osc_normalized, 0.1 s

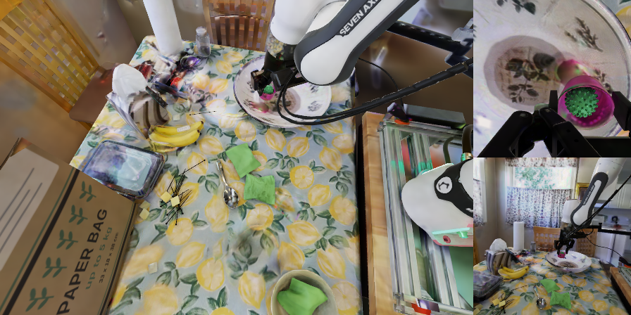R 438 -271 134, 9 -15 -99, 84 54 -1, 58. Camera 441 230 638, 9 -44 -89, -98 -20 1

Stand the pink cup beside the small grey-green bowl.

[0.034, 0.123, -0.022, 0.005, 0.000, 0.045, 0.58]
